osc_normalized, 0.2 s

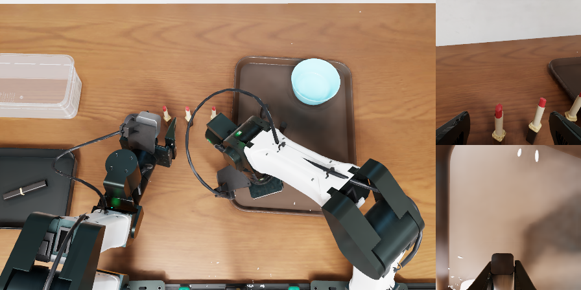R 248 -72 53, 2 -30 -95, 97 22 -5, 14. L 359 163 133, 94 -28 -22, -28 -96 4, 58. Camera 26 42 908, 34 0 -94, 0 -100 0

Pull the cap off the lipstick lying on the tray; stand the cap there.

[0.017, 0.009, 0.040, 0.046, 0.021, -0.078, 1.00, -0.054, -0.032, 0.121, -0.068, -0.046, -0.062, -0.28]
